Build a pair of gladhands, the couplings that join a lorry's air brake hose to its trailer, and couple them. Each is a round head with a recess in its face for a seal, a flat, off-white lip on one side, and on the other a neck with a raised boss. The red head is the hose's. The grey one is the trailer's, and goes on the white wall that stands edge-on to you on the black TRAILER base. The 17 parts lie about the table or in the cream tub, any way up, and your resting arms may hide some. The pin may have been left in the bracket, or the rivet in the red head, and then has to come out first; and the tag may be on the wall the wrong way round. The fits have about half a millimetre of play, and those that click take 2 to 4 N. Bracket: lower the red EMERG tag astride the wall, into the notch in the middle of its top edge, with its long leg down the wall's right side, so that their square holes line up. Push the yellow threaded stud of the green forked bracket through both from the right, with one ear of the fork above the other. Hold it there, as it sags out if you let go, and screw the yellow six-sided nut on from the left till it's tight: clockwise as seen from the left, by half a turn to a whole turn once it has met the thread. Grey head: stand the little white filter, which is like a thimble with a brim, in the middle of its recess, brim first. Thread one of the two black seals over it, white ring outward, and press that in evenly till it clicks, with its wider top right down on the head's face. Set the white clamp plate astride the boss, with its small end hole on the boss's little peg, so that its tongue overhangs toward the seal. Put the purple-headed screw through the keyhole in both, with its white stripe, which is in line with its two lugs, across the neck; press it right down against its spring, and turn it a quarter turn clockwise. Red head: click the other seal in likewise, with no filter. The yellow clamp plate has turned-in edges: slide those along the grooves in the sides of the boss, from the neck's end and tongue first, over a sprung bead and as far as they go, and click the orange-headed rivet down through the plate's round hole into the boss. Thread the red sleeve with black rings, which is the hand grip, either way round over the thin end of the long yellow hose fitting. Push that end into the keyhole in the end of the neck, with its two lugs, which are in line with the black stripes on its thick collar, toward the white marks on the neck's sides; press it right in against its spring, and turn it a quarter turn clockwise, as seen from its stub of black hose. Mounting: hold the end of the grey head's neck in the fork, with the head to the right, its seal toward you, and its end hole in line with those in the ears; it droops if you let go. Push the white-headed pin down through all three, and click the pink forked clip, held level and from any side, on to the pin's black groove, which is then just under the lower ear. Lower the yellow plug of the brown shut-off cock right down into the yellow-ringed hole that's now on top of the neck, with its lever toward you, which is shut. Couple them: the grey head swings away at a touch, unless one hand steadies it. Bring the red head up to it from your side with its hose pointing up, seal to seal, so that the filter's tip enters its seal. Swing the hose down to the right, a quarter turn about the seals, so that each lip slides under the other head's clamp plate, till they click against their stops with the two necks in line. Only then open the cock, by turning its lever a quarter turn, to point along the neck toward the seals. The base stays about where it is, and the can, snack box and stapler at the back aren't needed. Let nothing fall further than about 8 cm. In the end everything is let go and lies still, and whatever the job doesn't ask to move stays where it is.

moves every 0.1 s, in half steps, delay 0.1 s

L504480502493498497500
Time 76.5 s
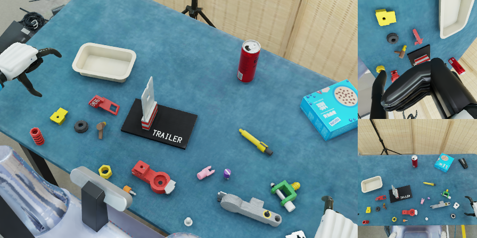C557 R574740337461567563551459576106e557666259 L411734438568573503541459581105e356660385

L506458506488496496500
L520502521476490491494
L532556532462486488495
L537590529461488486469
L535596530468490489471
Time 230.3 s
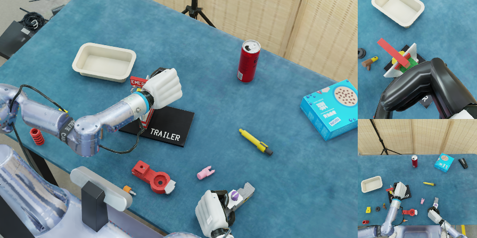C557 R531780363538586533434500575031e547702271 L484742432479586546591500542019e401704394

hold
hold
hold
L500494500
L500488500
L500482500
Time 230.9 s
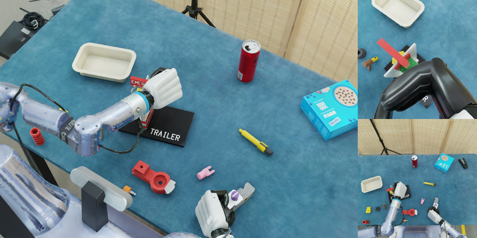C557 R531780363538586533434500575031e547702271 L484741432479586546591500542019e401703394

L500478500
L500478500
L500478500
L500478500
L500478500
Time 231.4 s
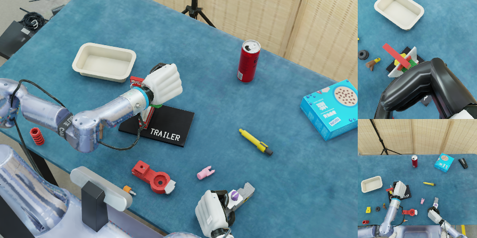C557 R531780363538586533434500575031e547702271 L484737432479586546591500542019e402702396

L500486500
L500494500e502492508
hold
hold
hold
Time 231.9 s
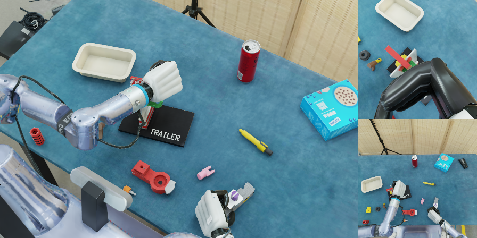C557 R531780363538586533434500575031e548701271 L484735432479586546591500542019e402700397

hold
R500468500 L500488500
R500436500 L500478500
R504426510503488486490 L499472498
R505434516505476471490 L499474498
R502448529510466459490 L499474498
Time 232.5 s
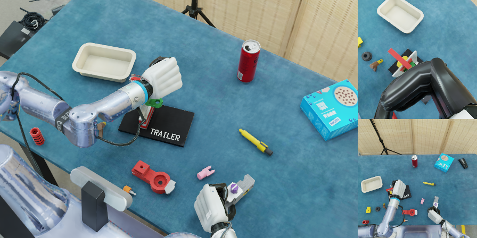C557 R530769364542583537430504571031e552694269 L484730432479586546591500542019e403698398

R498462539512460455490 L499474498
R497474544509458454490 L500474500
R496476547509458454490 L500474500
R494478551511460453490 L502484499
R492482552511460453490 L502494499
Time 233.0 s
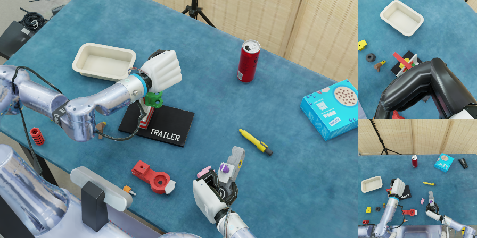C557 R529761374553559560416531544031e558685281 L484724432479586546591500542019e404696400

R491484555509458454490
R493482558511458453490
R492482559511458453490
R492486559511458453490
R491486562512458455490
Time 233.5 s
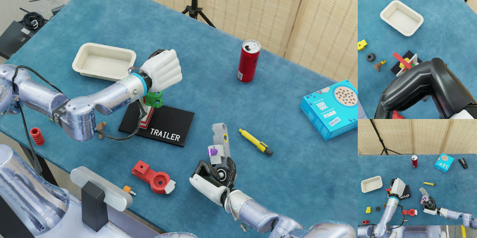C557 R528757388545531583424562518031e560678299 L484724432479586546591500542019e404696400

R488484561512460455490
R483484560512458455490
R483486560509458454490
R484488562509458454490
R478488560512458455490
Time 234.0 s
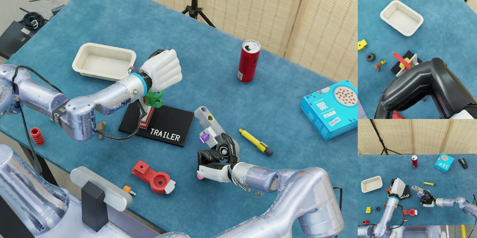C557 R526755403520508598452588502031e554670318 L484724432479586546591500542019e405696400

R478490556511458453490
R475490555509458454490e437472574
R469490557509458454490e430472574
R462490556510460456490
R449492543508476474490
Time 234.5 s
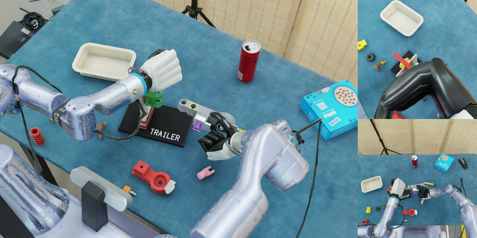C557 R520753418483499599493600500031e541664336 L484724432479586546591500542019e405696400

R444496532504492491490
R464500515e468494520
R489498505e483496510
hold
hold
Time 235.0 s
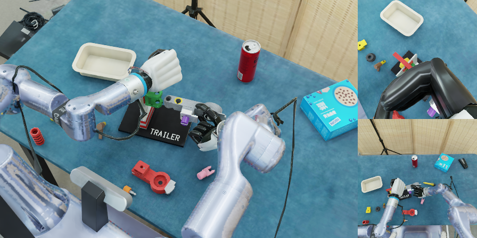C557 R512752423476498597501600502031e533662342 L484724432479586546591500542019e405696400

R499496503
R499496503
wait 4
R498500501497500499490
R495500503
R492500502
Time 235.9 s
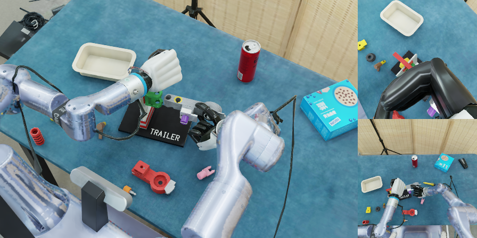C557 R512751423476498597500600502031e532662342 L484724432479586546591500542019e405696400

R491502501
R489504502
R488504500
R488504500
R489502502
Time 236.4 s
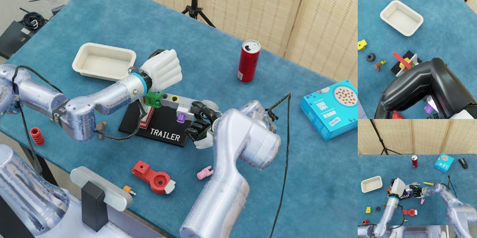C557 R509751424476498597501600502031e531661343 L484724432479586546591500542019e405696400

R493502500
R497502499
hold
hold
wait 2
R496502500
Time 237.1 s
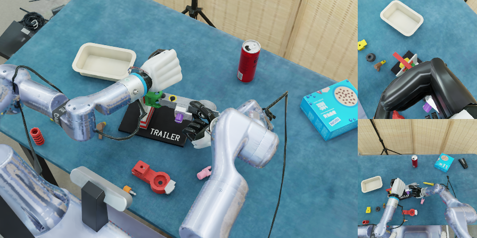C557 R508752424476499597501600502031e530661343 L484724432479586546591500542019e405696400

R489500502
R486500504
R486500504
R483500503
R484498505
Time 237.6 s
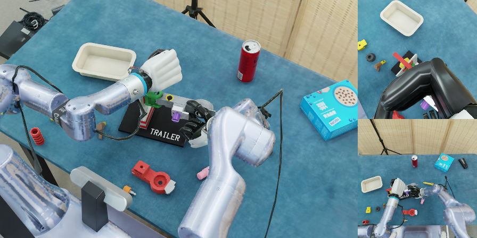C557 R506752425476499597501600501031e528661344 L484724432479586546591500542019e405696400

R488498503
R491500501
R493500500
R493500500
R493500500
R493500500
R494500499
R494500499
R494498499
R496498498
R497500499
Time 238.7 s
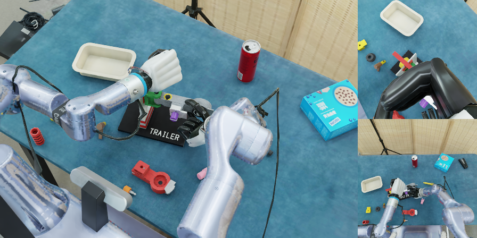C557 R505752426476499597501600501031e528661344 L484724432479586546591500542019e405696400

hold
hold
R506498501
R507498503
R507500503
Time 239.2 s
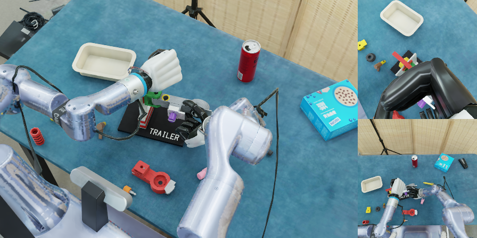C557 R503752425475499597501600501031e527661344 L484724432479586546591500542019e404696400

R507500503 L498502501
R506500506 L494504501503500498490
R506500506 L494508501
R505500504 L499512498
R504500502 L502514499
R504500502 L500514500
R504500502 L500510500
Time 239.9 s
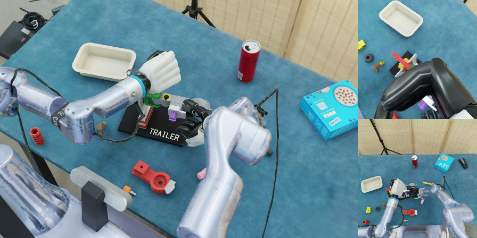C557 R504752426475499597501600501031e527661345 L483725432480586547591498542019e403697400

L500506500
L500504500
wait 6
R498500501 L500504500
R497500499 L498506501498500501490
R497500499 L498508501
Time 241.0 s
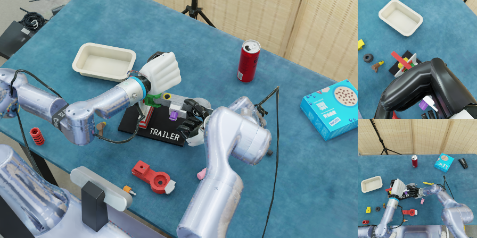C557 R504752426476499597501600501031e527661345 L483726432480586547591498542019e403697399

R494500499 L498510501
R494500499
R494500499
R496500498
R496500498
R496500498
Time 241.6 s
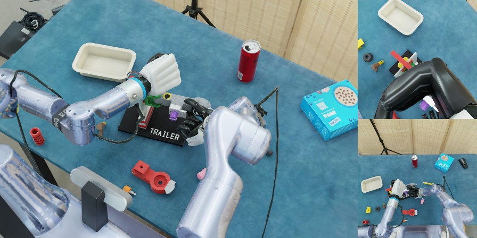C557 R504752426476499597501600501031e527661345 L483728432480586547591499542019e402697399

hold
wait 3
R496500498
R494500499 L500502500
R494500499 L500504500
L501506502
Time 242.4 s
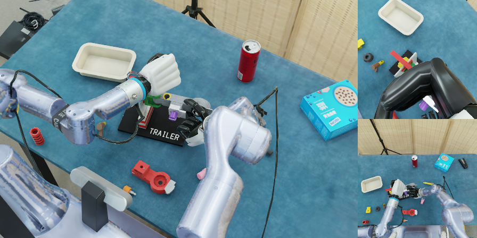C557 R504751426476499597501600501031e527661345 L483728432480586547591499542019e402698399

L501508502
L501508502
L503510501
L500514500
L500512500
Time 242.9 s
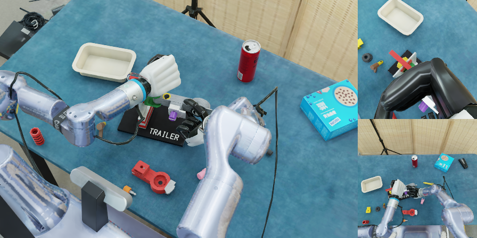C557 R504751426476499597501600501031e527661345 L483729432480586547591498542019e402698398

L502512499
L501512497
L501512497
L501512497
L501512497
L501512497
L501512497
L501512497
L501512497
L501512497
L501512497
L501512497
L501506497
L501500497
L500498496498500501490
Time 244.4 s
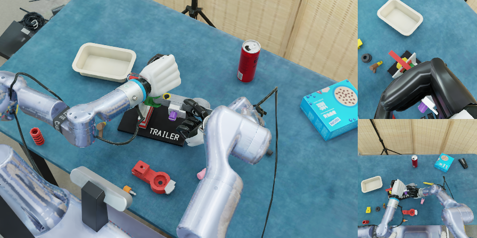C557 R504751426476499597501600501031e527661345 L483729433480586548591498542019e402698398

L501498494
R500500500 L502498496
R500500500 L505498497
L505500497
L505502497
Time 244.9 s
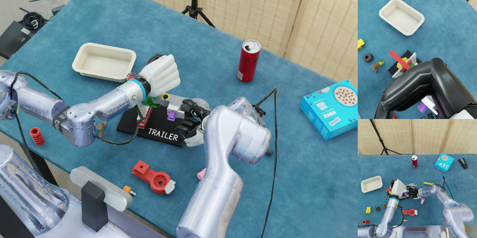C557 R503751426476499597501600501031e527661345 L483729432479586547590499543019e402698398

L505504497
L505506497
L505508497
L503508498
L503508498
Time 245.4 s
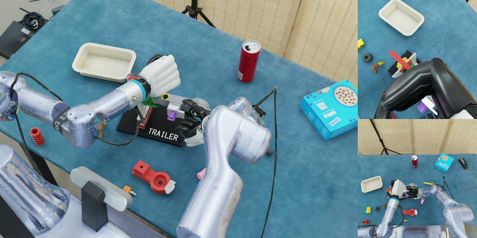C557 R503751426476499597501600501031e527661345 L483729433479585548590498543019e402699398

L505508497
L505508497
L503508498
L503508498
L505506497
L505506497
L503508498
L502508496
L504506495
L505506497
L503508498
L501500497
L498492497
L498490497
L501488497
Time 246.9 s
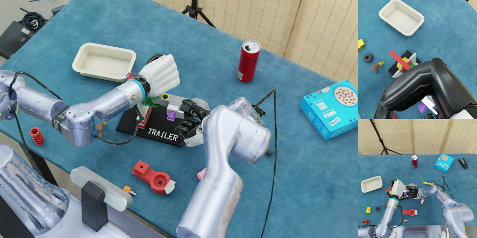C557 R503751426476499597501600501031e527660345 L482729432479586547591499542019e402698398

L502492496
L503498498
L502500499
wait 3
R501500502 L501500497
R501502502 L500498496
hold
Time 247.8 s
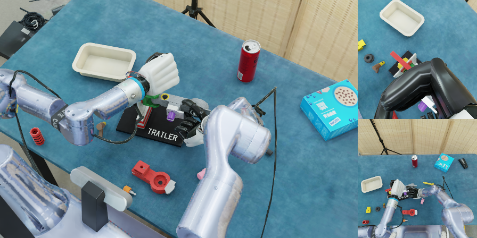C557 R503751426476499597501600501031e527660345 L482727432479586547591499542019e402697399

R500502500
hold
R500502500
hold
hold
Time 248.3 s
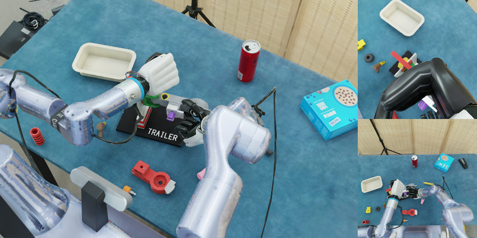C557 R503752426476499597501600501031e527661345 L482727432480586547591499542019e402697399

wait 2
R499500498
R498500497
R498500497
R498500497
R498500497
R498500497
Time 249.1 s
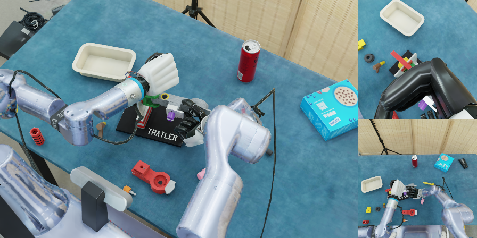C557 R503752426476499597501600502031e527660345 L482727432480586547591498542019e402698399

R498502497
R496502498
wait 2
R498500497 L498504501
R498500497 L498508501502500499490
L498508501
R496500498 L498506501
L499504503
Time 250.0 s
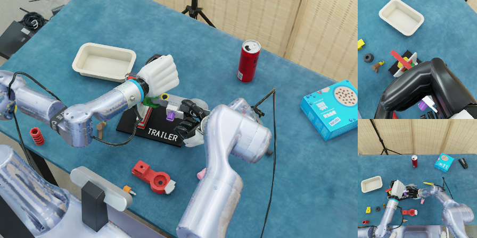C557 R503751426476499597501600502031e527660345 L482728432480586548591498542019e401698398

hold
hold
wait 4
R497498499 L500500500
hold
hold
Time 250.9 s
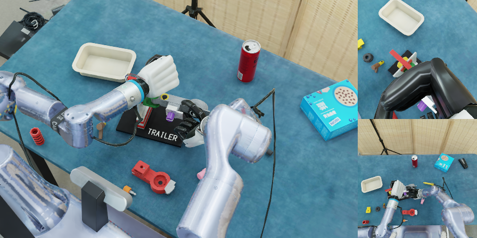C557 R502751425476499597501600501031e527660345 L482729432480586548591498542019e401698398

hold
L500502500
L500504500
L500506500
L500508500
L500506500
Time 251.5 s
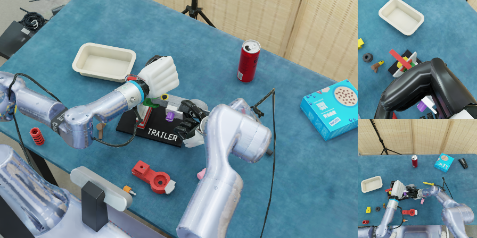C557 R502751425476499597501600501031e527660345 L482729432480585548591498542019e401699398

L500504500
L500504500
L500504500
L500504500
L500504500
L500504500
L500504500
L500504500
L499504498
L499504498
L500504500
L500504500
L500508500
L500510500
R501502502499500503490 L500512500
R500504500499500506490 L499514498
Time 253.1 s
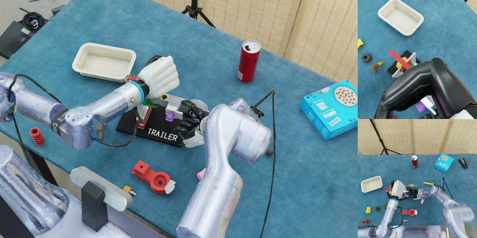C557 R502751425476499597501600501031e527660345 L482729432481585549591497542019e401699398

R503502498 L498514497
R509500499 L498510497
R509500499 L498508497
R512500500 L499506498
R510500501 L499504498
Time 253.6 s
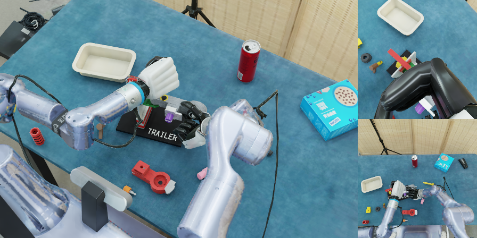C557 R502752424475499597499600501032e528661344 L482731432480585548591497542019e400699397

R511500503 L498504497
R511500503 L499504498
R511500503 L499504498
R511498503 L499504498
R509500504
R509500504
R509500504
R508500505
R507498503
R507498503
R507500503
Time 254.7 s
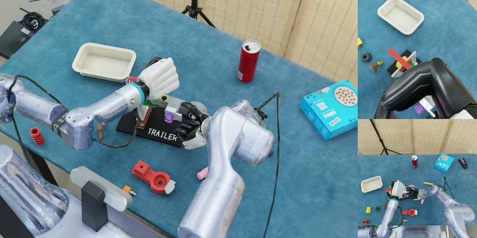C557 R502752424475499597498600500032e528661344 L482731432480585548591497542019e400699397

R507500503
R505498504
R505498504
R505500504
R505500504
R504500502
R504500502
R504500502
R504500502
R504500502
R501498502 L499500498502500499490
R498498501
L499502498
